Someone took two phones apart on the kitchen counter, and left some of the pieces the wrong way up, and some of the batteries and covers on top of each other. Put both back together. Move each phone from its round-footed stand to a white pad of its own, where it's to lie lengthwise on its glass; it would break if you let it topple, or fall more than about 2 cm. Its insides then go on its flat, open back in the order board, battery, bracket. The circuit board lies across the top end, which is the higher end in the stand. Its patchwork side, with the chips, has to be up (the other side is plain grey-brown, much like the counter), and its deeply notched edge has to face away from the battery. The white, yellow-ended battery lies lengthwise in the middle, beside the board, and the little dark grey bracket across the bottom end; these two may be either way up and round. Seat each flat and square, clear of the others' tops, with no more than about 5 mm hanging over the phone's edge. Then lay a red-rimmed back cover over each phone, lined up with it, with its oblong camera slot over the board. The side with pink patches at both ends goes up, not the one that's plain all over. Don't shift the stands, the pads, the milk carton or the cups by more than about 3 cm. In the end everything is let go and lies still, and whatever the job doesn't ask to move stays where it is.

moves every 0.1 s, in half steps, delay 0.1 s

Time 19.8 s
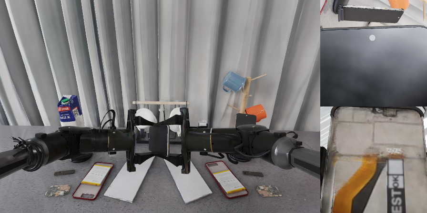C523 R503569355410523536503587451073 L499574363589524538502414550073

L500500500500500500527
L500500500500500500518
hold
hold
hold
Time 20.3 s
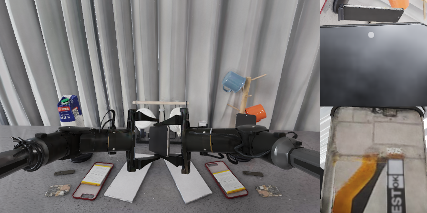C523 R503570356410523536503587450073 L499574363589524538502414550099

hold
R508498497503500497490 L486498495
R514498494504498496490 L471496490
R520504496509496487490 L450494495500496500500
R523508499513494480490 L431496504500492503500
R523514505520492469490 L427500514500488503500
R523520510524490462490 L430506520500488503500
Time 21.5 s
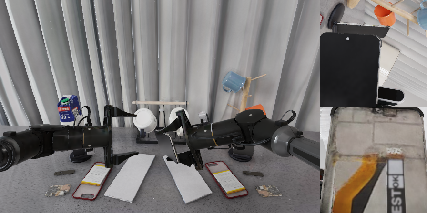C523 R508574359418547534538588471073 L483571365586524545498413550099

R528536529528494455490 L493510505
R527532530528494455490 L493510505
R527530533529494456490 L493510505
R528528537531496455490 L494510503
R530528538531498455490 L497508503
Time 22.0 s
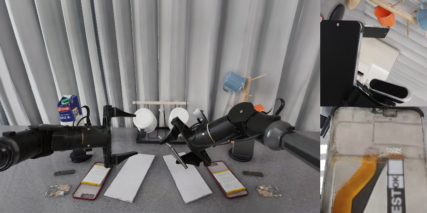C523 R511581361431564535564576488073 L483571365586524545498413550099

R530528541533498455490 L499508501
R532526545535498456490 L499506501
R532520548538498456490 L499504501
R532516551539498454490 L500504503
R533512552539498454490
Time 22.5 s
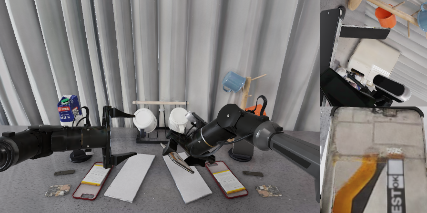C523 R514588364448576539584555504073 L482572365586524545498413550099

R535510554542498454490
R536510555542496454490
R538510556543496453490
R535512554543494453490
R532510551543492453490
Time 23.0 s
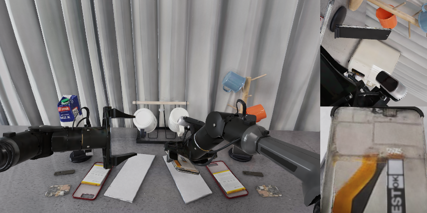C523 R517594368468581549595527518073 L482572365586524545498414550099

R526510551541492461490
R521510551540494469490
R516500545533496479490
R510496539528496487490
R507494534525496493490
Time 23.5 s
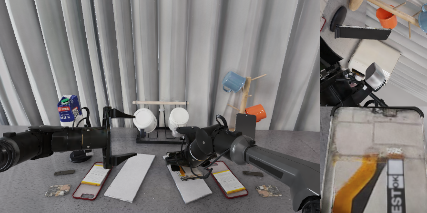C523 R519602371482581556597504525073 L482572365586524545498414550099

R507492534524496495490
R507492534524498495490
R507490534525498493490
R507482534524498495490
R504482531524496495490
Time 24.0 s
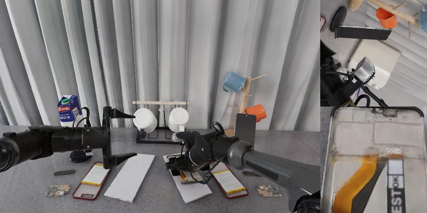C523 R520607372483580557597502525073 L482572365586524545498414550099

R504482531524496498490
R504482531524496498490
R506480529522496496490
R506474529522496496490
R506472529522496496490
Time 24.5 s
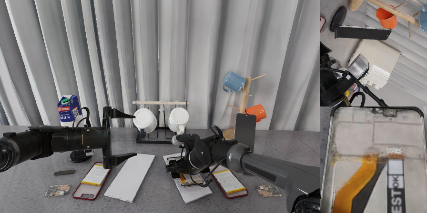C523 R520609372483580557597502525073 L482572365586524545498414550099

R506470529522496496490
R506470529522496496490
R506470529522496496490
R505472527521498498490
R502476521517498499490
R502480515513500501490
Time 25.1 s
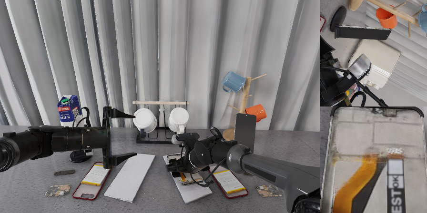C523 R520608374484577562596499527073 L482572365586524545498414550099

R500482508507500501490
R502488504
R501494501
R499496501
hold
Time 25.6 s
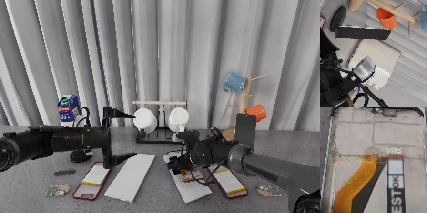C523 R520606375483575564596498527073 L482572365586524545498414550099

hold
R499506501
R499514501
R499522501
R500530500
R499534499
R500536497
R500536497
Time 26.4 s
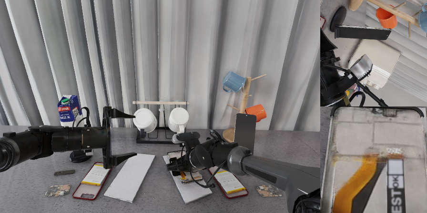C523 R520608375483573566596498527073 L482572365586524545498414550099

R499534499
R499528499
R499524499
R500524497
R500522497
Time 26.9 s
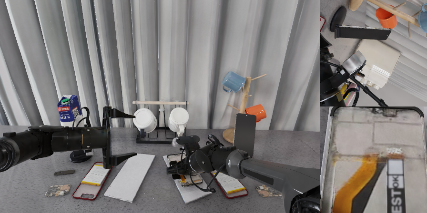C523 R520611375483573566596498527073 L482572365586524545498414550099

R500520497
R500518497
R500516497
R500514497
R499508499
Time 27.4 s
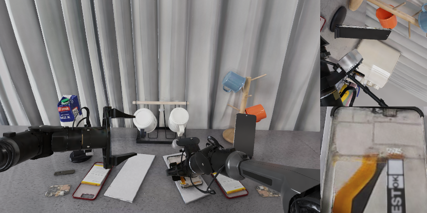C523 R520613375483574565596498527073 L482572365586524545498414550099

R499506499
R499506499
R499504499
R500504497
R500504497
R500504497
R500504497
R500504497
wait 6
R500502500500500500517
R500502500500500500517
R500500500500500500510
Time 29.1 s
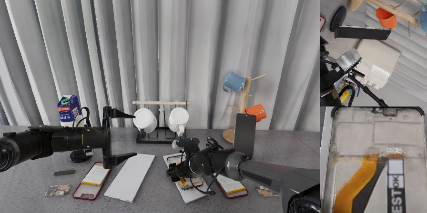C523 R520613375483574565596498527083 L482572365586524545498414550099

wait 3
R503482500
R503464500
R505436491
R505408486
R506392479
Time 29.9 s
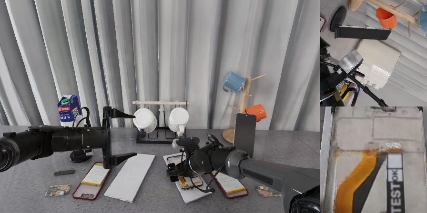C523 R521611374484576563596498527088 L482572365586524545498414550099

R507390474
R505412477
R502432483
R500456492
R497470497
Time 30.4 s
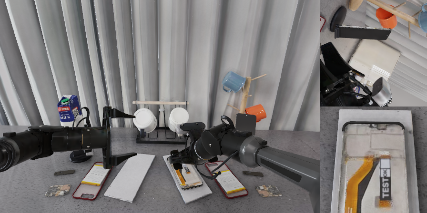C523 R522596369484575564597498526088 L482572365586524545498414550099

R496478502
R494478503
R494478503
R494478503
R496480502
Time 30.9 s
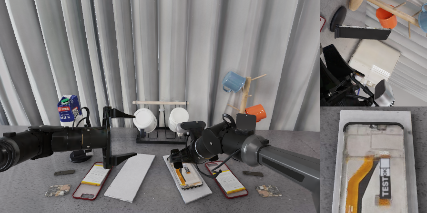C523 R522595369484575564596498526088 L482572365586524545498414550099

R497486500
R497494500
hold
hold
hold
R522494515503508500512
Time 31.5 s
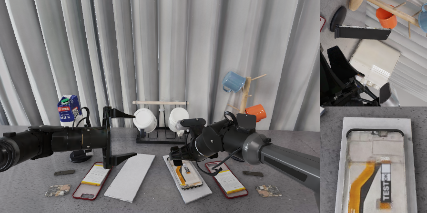C523 R522593369483574565596498527088 L482572365586524545498414550099

R545488528504516501512
R571482538509522502506
R585482543510526501500
R582484540510526501500
R581480542513524501500
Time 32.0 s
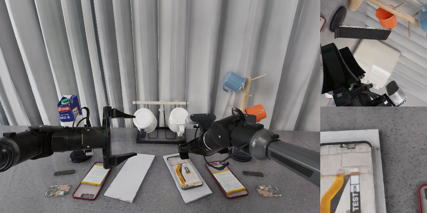C523 R531590374490572569599498517099 L482572365586524545498414550099

R584478542514524502500
R584478542514524502500
R587476539514524502500
R588476537516524501500
R586478536514524499500
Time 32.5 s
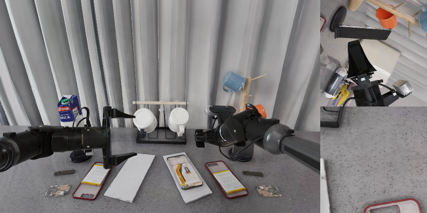C523 R547585380500566575600499500099 L482572365586524545498414550099

R589476533514524499500
R589476530516524501500
R589476527516522501500
R586478530516522501500
R581482530514518499500
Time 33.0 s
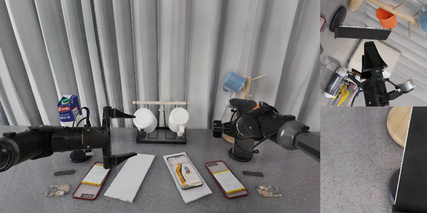C523 R564580385512560579599501484099 L482572365586524545498414550099

R571486530513516498500
R552490523511510497500
R541496524508508497500
R534498525508506497500
R532500527507506498500
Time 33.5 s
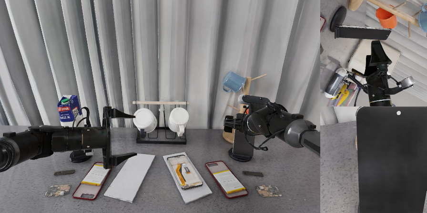C523 R574579390519556581597502475099 L482572365586524545498414550099

R529500524507504498500
R526498522506504497500
R521496516506502497500
R516496515506502497500
R515498516
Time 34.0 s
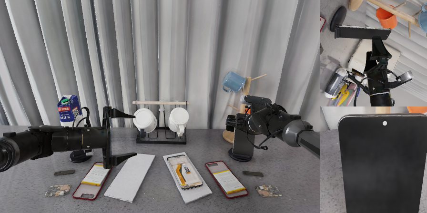C523 R577580393521555581596503473099 L482572365586524545498414550099

R515500519
R515500516
R513496512
R512492508
R512488505506500497500
